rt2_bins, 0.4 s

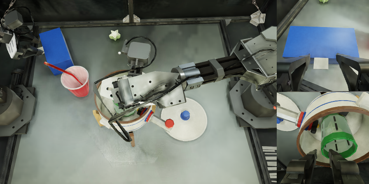R -50 -11 230, 45 -7 -89, 17 98 1, 22. L 230 359 97, 27 -67 -69, -92 -39 2, 49. Camera -317 -14 778, 44 -1 -90, -3 -100 0

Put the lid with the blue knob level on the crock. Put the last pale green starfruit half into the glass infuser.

0 129 99 149 120 128 151 41 130 117 137 137 133 101 20
